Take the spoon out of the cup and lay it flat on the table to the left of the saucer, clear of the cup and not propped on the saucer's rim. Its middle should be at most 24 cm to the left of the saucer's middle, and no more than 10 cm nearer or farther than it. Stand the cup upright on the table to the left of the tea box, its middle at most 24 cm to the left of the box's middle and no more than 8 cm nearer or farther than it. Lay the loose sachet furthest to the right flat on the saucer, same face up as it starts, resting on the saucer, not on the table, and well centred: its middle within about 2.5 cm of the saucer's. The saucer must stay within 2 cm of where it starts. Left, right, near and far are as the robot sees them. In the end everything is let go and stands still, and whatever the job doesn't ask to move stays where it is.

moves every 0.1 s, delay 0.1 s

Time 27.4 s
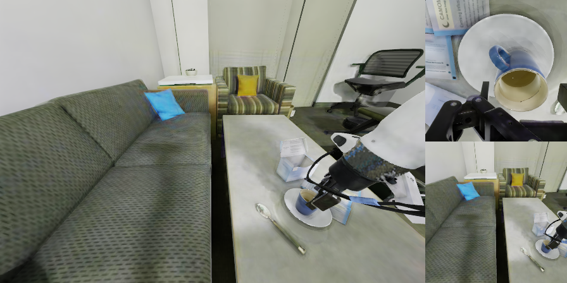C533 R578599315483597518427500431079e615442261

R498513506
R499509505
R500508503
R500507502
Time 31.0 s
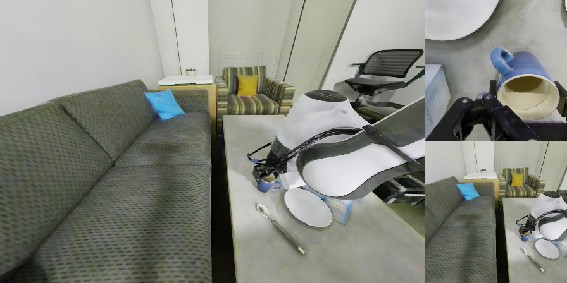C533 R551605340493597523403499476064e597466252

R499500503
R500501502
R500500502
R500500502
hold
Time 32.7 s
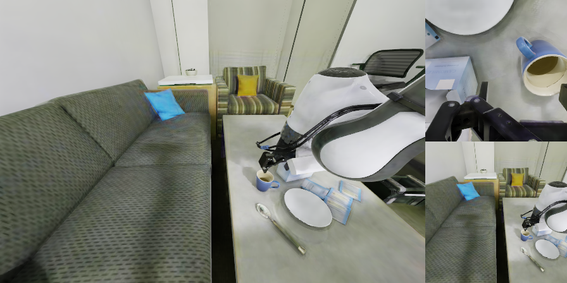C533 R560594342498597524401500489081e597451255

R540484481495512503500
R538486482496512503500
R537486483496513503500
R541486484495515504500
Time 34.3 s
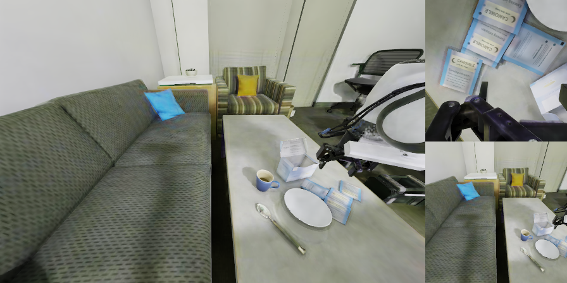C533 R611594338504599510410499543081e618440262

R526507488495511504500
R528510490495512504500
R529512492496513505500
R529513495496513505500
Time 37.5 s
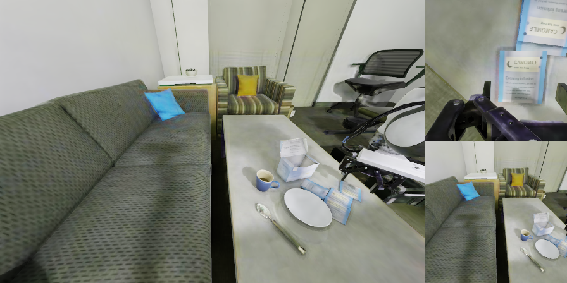C533 R635608334500600500429500570075e632454261

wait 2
R500498501
R500501502
R500504502
R499506502
R499509503
R499511504
R499512505
R498514506
R498515507
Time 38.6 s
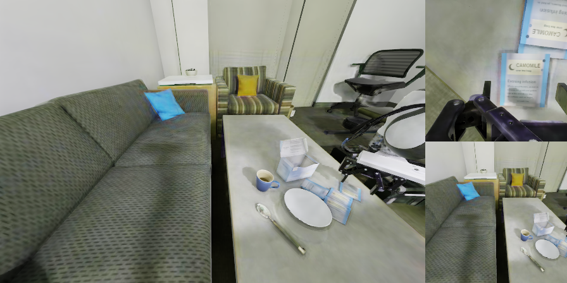C533 R635610333500600500429500570075e632455261

R498514507
R498515507
R499515506
R499514506
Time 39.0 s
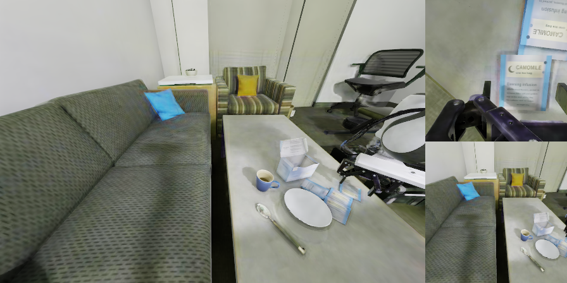C533 R634612334500600500429500570075e632458261

R499513505
R499512505
R499511505
R499511504
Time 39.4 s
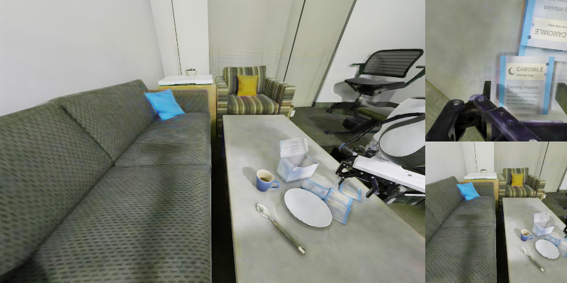C533 R634615334500600501429499570075e632461260

R499510504
R499510504
R498510504
R498510503
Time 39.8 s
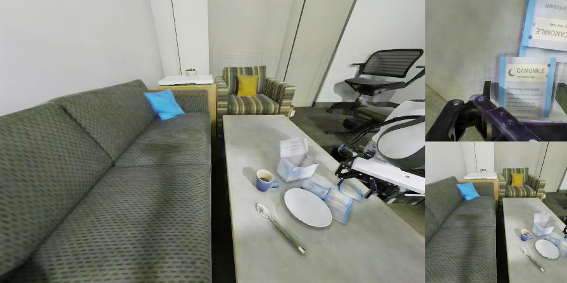C533 R634616334500600501429499570075e632463259

R498511503
R498511503
R498511503
R499511503
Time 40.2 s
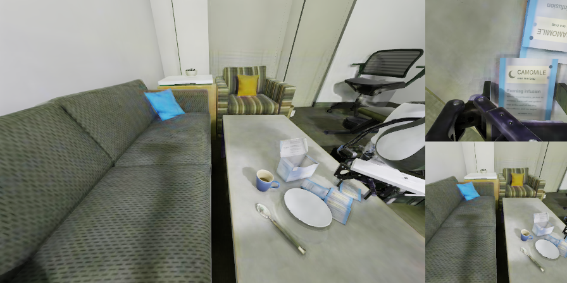C533 R634617334500600501429499570076e632464259

R500500500
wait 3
R500499500
R500497500
R500497500
R500497500
R500497499500500500460
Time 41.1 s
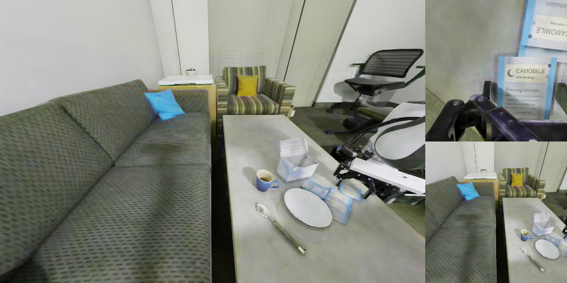C533 R634617335500600501429499570076e632464259

R500497499500500500460
R500498499500500500460
R499501497500500500460
R500499498500500500460
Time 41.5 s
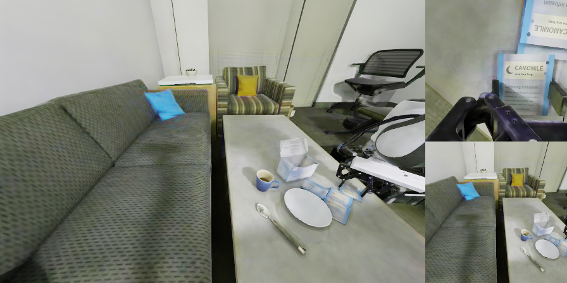C533 R634616335500600500429499570059e632463259

R500499499500500500460
R500498500501500500460
hold
R500498501
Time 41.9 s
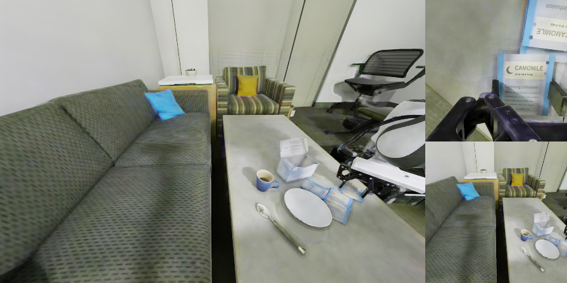C533 R634616334500600500429500570059e632463259

R500498502
R500499502
R500499502
hold
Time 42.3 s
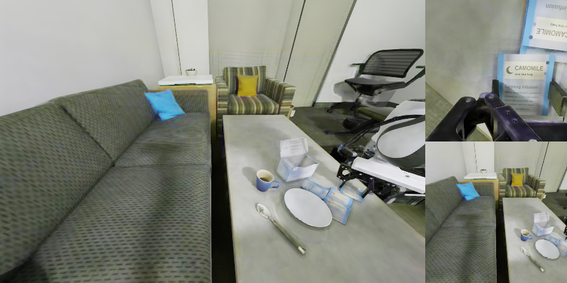C533 R634616334500600501429499570059e632462260

hold
hold
hold
R500489500
R500478500
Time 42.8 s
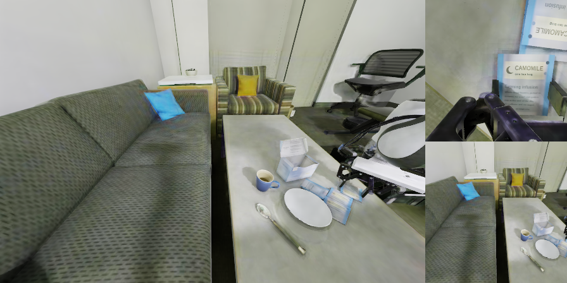C533 R634616334500600501429499570059e632461260

R487462496
R475451491
R462459485
R453472480
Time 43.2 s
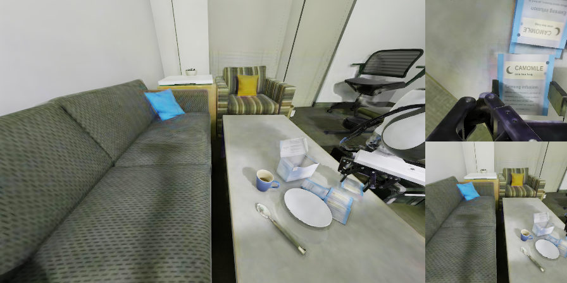C533 R631607335500600503428498569059e630454261

R451485477497502500490
R462495480498503500490
R464499483499503500490
R465500486500504499490
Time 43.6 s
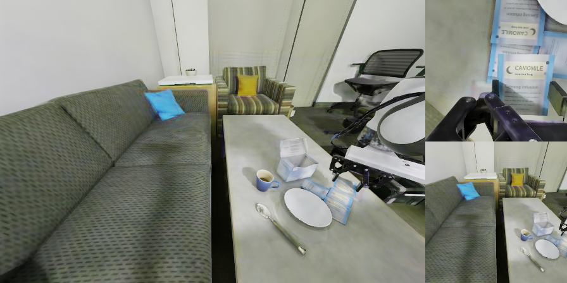C533 R617602330499600500427499568059e622445262

R462499486500504499490
R467499490500503499490
R465498490500503499490
R465498491500503499490
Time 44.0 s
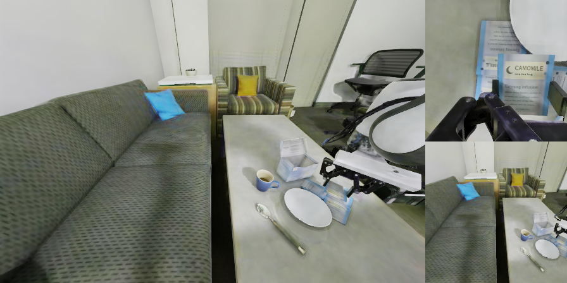C533 R605603325499600500427499569059e616444261

R462498490500503499490
R469498492500503499490
R467503492500503498490
R469507492500503498490
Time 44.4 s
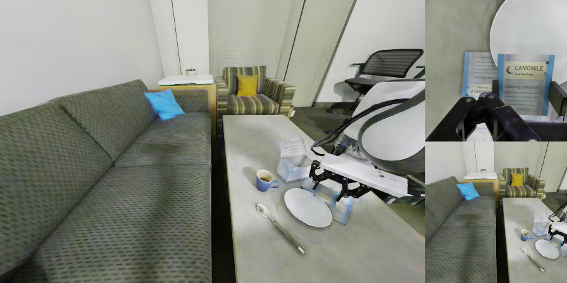C533 R593602321498600499427499569059e609443260

R470510493500503498490
R476511495500503499490
R485517498501503499490
R492521502501503499490
